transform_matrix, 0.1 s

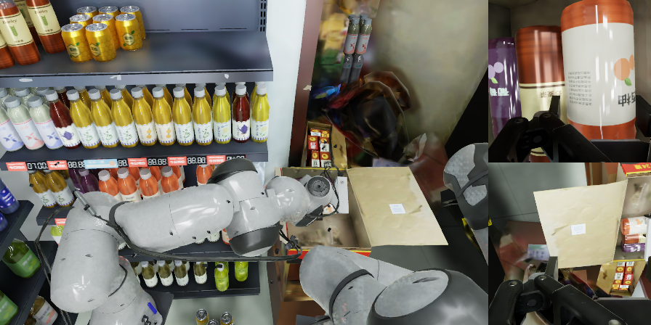R 289 -540 403, 47 2 -88, -4 100 0, 89. L 581 -252 2, 52 -13 -84, -85 -9 -51, 74. Camera -314 -95 1022, 73 12 -68, 17 -99 0
right matrix: -0.879 -0.042 0.474 0.289 -0.036 0.999 0.022 -0.540 -0.475 0.002 -0.880 0.403; gripper: 0.089
left matrix: 0.014 -0.854 0.520 0.581 -0.987 -0.095 -0.130 -0.252 0.161 -0.511 -0.844 0.002; gripper: 0.074

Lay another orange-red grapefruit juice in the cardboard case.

right matrix: -0.879 -0.042 0.474 0.289 -0.036 0.999 0.022 -0.540 -0.475 0.002 -0.880 0.402
left matrix: 0.014 -0.883 0.470 0.548 -0.990 -0.078 -0.116 -0.234 0.139 -0.464 -0.875 0.050; gripper: 0.079
